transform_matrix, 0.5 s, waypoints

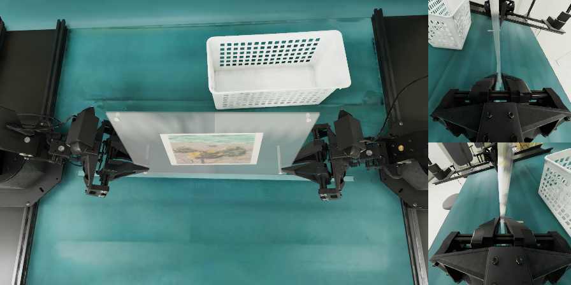R -18 -140 78, -5 91 -42, 98 -4 -21, 5. L -18 168 80, -11 -89 -45, -98 1 21, 5. Camera -137 11 692, 27 1 -96, 0 -100 -1
right matrix: 0.207 0.977 -0.049 -0.018 0.421 -0.044 0.906 -0.140 0.883 -0.208 -0.420 0.078; gripper: 0.005
left matrix: 0.185 -0.977 -0.107 -0.018 -0.463 0.009 -0.886 0.168 0.867 0.213 -0.451 0.080; gripper: 0.005

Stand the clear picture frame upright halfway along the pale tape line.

right matrix: 0.180 0.982 -0.064 -0.021 0.424 -0.019 0.905 -0.143 0.887 -0.190 -0.420 0.056; gripper: 0.000
left matrix: 0.154 -0.982 -0.106 -0.019 -0.437 0.028 -0.899 0.162 0.886 0.185 -0.425 0.062; gripper: 0.000
